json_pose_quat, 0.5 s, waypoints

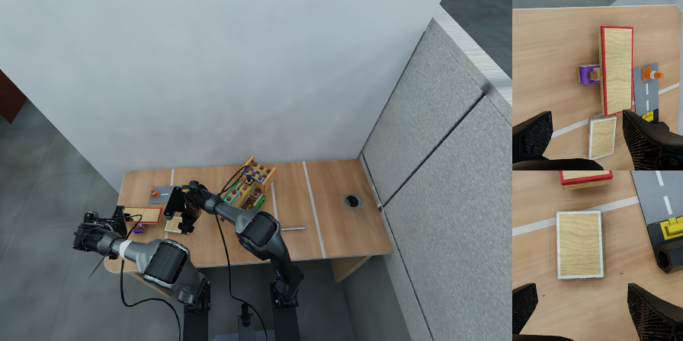R 254 194 85, 10 32 -94, 97 -24 2, 84. L 188 385 149, 44 -1 -90, 90 -10 43, 66. Camera -173 -37 1026, 56 -3 -83, -4 -100 0
{"right": {"position": [0.254, 0.194, 0.085], "rotation": [0.095, -0.775, -0.609, -0.139], "gripper": 0.084}, "left": {"position": [0.188, 0.385, 0.149], "rotation": [0.154, 0.723, 0.653, 0.162], "gripper": 0.066}}

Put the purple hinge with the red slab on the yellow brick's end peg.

{"right": {"position": [0.293, 0.124, 0.210], "rotation": [0.095, -0.788, -0.554, -0.252], "gripper": 0.085}, "left": {"position": [0.202, 0.396, 0.090], "rotation": [0.333, 0.294, 0.895, 0.041], "gripper": 0.067}}
